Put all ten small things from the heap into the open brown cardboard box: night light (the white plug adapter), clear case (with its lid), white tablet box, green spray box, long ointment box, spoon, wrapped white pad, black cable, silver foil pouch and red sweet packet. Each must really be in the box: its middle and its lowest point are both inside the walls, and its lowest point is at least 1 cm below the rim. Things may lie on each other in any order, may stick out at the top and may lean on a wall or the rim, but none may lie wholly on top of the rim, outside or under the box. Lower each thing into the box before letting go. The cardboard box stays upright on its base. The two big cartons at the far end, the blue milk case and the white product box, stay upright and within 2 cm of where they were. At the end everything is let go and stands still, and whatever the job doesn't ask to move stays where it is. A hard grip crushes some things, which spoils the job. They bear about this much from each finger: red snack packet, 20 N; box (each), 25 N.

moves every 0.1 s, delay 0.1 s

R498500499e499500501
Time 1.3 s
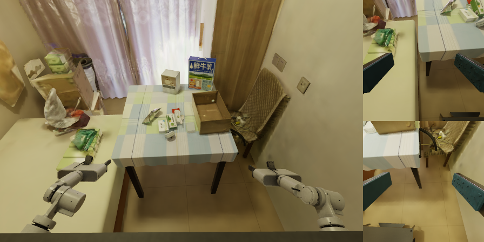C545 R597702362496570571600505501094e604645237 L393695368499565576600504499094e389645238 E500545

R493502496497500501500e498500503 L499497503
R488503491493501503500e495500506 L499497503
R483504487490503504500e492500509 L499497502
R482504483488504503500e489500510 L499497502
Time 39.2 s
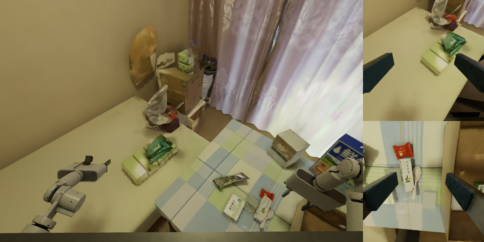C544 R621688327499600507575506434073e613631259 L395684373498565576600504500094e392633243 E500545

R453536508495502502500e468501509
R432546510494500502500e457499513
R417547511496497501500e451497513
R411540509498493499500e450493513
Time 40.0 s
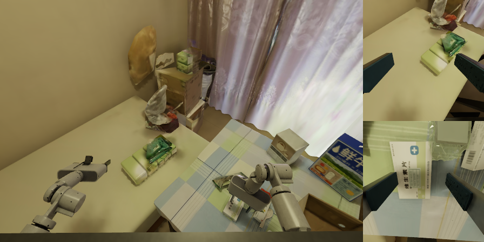C544 R568716331499600500581500441073e584629266 L394684373498565576600504500094e392633243 E500545

R496500501
hold
hold
hold
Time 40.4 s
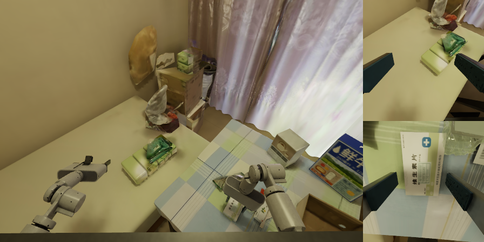C544 R565716331500600500582500442073e582628266 L394684373498565576600504500094e392633243 E500545

R500503500500500500512
R501506500500501500512
R501507500500501500505
R501507500
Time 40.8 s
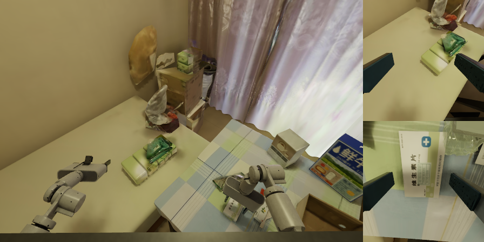C544 R565718331500600500582500442085e582628266 L394684373498565576600504500094e392633243 E500545

R500506500
R500505499
R500503500
R500503500
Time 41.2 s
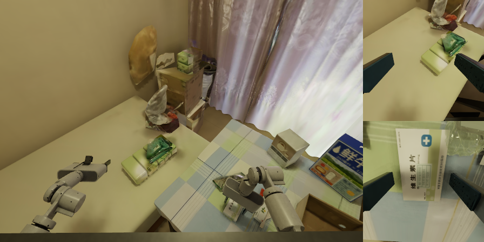C544 R565721331500600500582500442085e582628266 L394684373498565576600504500094e392633243 E500545

R500504500
R500504500
R500503500
R500503500
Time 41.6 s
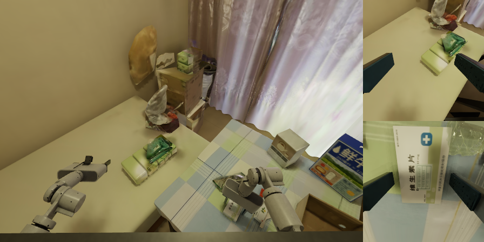C544 R565722331500600500582500442085e582628267 L394684373498565576600504500094e392633243 E500545

R500503500
R500502500e506500502
R501502500e506500502
R501502500
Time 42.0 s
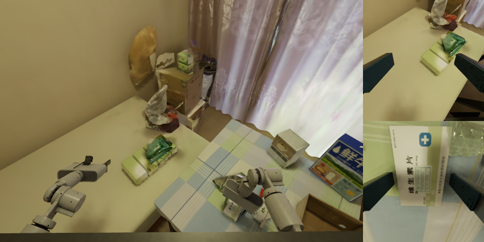C544 R566724331500600500581500441085e583628267 L394684373498565576600504500094e392633243 E500545

R500502500
R500502500
R500502500
R500502500
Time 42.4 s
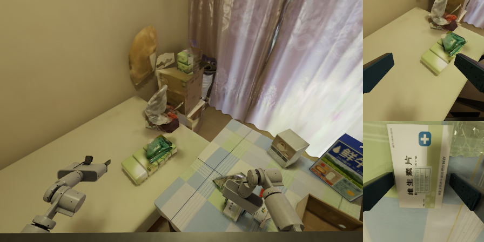C544 R566725331500600500581500442085e583628268 L394684373498565576600504500094e392633243 E500545

R500502500
R500502500
R500502500
hold
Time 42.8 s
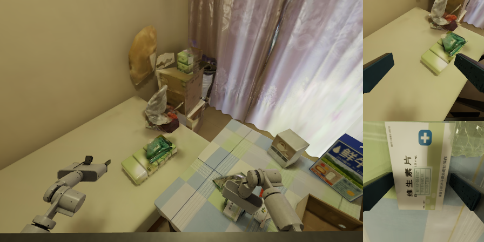C544 R566726331500600500581500442085e583628268 L394684373498565576600504500094e392633243 E500545

hold
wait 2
R500499500500501500495
R500499500500501500495
R500500500500500500493
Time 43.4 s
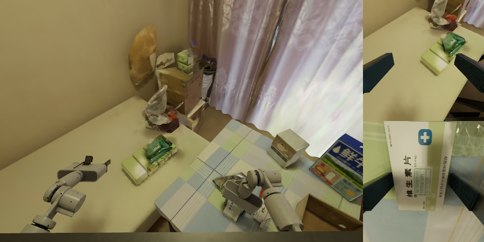C544 R566726331500600500581500441082e583628268 L394684373498565576600504500094e392633243 E500545

R500500500500500500493
R500499500500500500493
R500499500500500500493
R500500500500500500493
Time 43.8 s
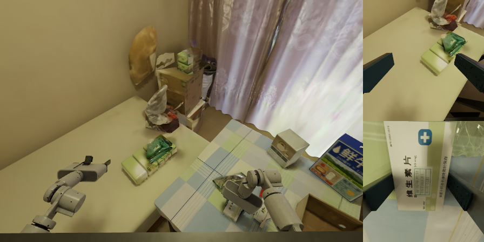C544 R566726331500600500581500441073e583628268 L394684373498565576600504500094e392633243 E500545

R500500500500500500493
R500499500500500500493
R500499500500500500493
R500500500500500500493
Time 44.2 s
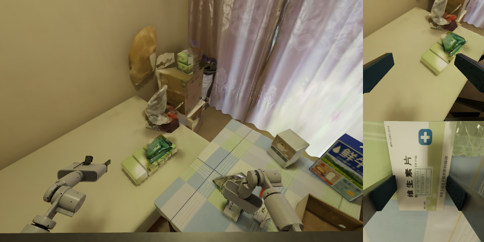C544 R566726331500600500581500441064e583628268 L394684373498565576600504500094e392633243 E500545

R500499500500500500494
R500499500500500500495
R500500500500500500495
R497498501500500500507
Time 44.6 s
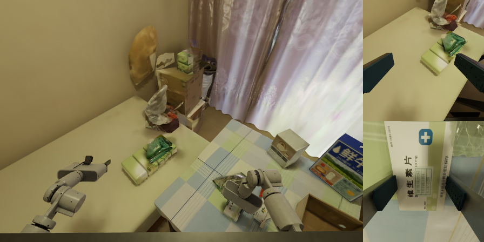C544 R566726331500600500581500441064e583628268 L394684373498565576600504500094e392633243 E500545

R494497501
R493496502
R494497502
R497492501
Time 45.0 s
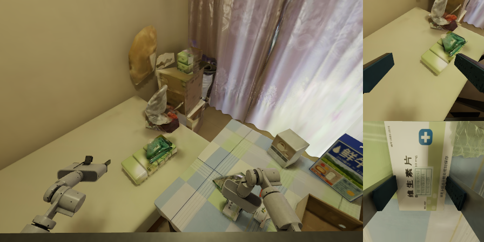C544 R565725332500600500581500441064e583627268 L394684373498565576600504500094e392633243 E500545

R499487501
R499486500
R498486500
R499490500
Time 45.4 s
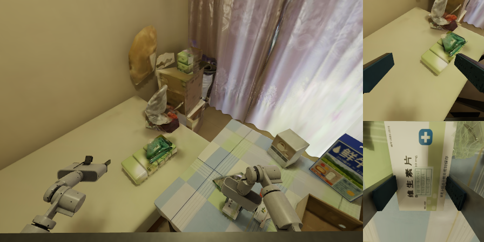C544 R564720333500600500581500441064e582627268 L394684373498565576600504500094e392633243 E500545

R500496500
hold
hold
hold
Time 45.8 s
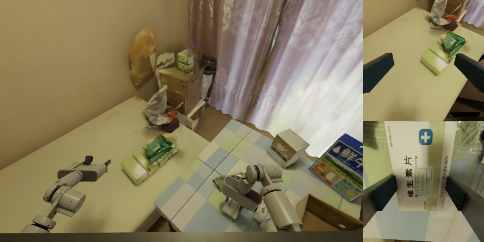C544 R564719333500600500581500441064e582627268 L394684373498565576600504500094e392633243 E500545

R493493501e499498503
R480483502e497496506
R477481503e497496507
R488489502e498497504
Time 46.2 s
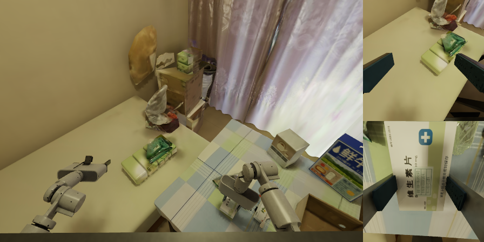C544 R559715333500600500581500441064e581627269 L394684373498565576600504500094e392633243 E500545

R498497500
hold
hold
hold
